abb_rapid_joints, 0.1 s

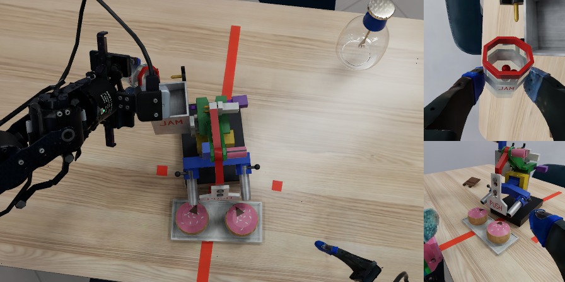R joints -21 60 -52 76 20 5 74, 128 -142 159, 59 81 3, 81 -59 -1, 90. L joints -44 -53 58 103 -8 -26 36, 381 131 217, 70 -26 -67, -70 -7 -71, 38. Camera 60 -25 895, 32 4 -95, 12 -99 0
T_ROB_R: MoveAbsJ [-21.1,59.6,-51.9,76.0,20.0,5.3,74.3], vmax, fine, tool0;
T_ROB_R: g_MoveTo 89.6;
T_ROB_L: MoveAbsJ [-43.8,-53.4,58.4,103.2,-7.5,-25.7,36.0], vmax, fine, tool0;
T_ROB_L: g_MoveTo 38.0;

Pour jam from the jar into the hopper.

T_ROB_R: g_MoveTo 90.8;
T_ROB_L: MoveAbsJ [-44.2,-53.0,58.7,102.7,-7.1,-26.1,36.0], vmax, fine, tool0;
T_ROB_L: g_MoveTo 24.2;
